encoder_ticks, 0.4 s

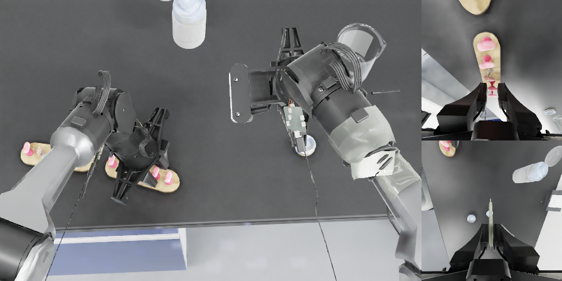R joints 27 108 -98 -9 67 -62, 406 -116 177, 36 2 -93, 93 5 36, 7. L joints -23 119 -82 -18 61 -78, 336 87 32, -12 -25 -96, 90 -44 1, 18. Camera 11 13 1044, 35 -2 -94, -5 -100 0
2360,3279,935,1951,2808,1343,7,1782,3406,1111,1838,2740,1162,18

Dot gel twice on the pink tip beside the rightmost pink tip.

2308,3312,863,1784,2820,1140,0,1782,3406,1111,1838,2739,1163,3
